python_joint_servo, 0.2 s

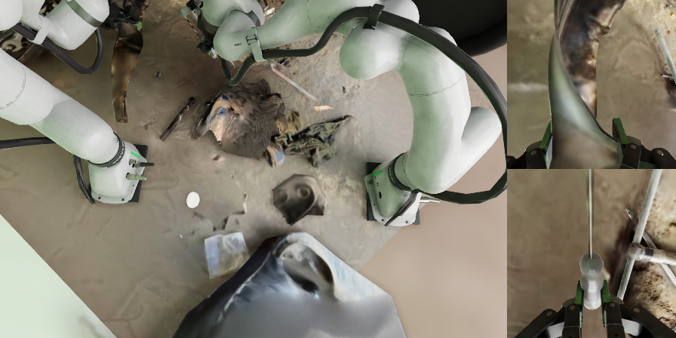R joints 46 51 15 -78 -16 143 11, 434 199 76, 13 24 -96, 83 -55 -2, 22. L joints -29 -5 30 -156 -43 165 33, 459 480 127, 30 -21 -93, 13 -96 26, 67. Camera -282 -4 1041, 27 1 -96, 8 -100 1
right.servo_j([0.796, 0.892, 0.261, -1.368, -0.286, 2.504, 0.194])
right.gripper.move(0.022)
left.servo_j([-0.513, -0.090, 0.519, -2.721, -0.746, 2.886, 0.576])
left.gripper.move(0.067)

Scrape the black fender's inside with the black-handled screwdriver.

right.servo_j([0.832, 0.964, 0.231, -1.282, -0.305, 2.541, 0.227])
right.gripper.move(0.000)
left.servo_j([-0.553, 0.035, 0.526, -2.655, -1.005, 2.895, 0.822])
left.gripper.move(0.028)
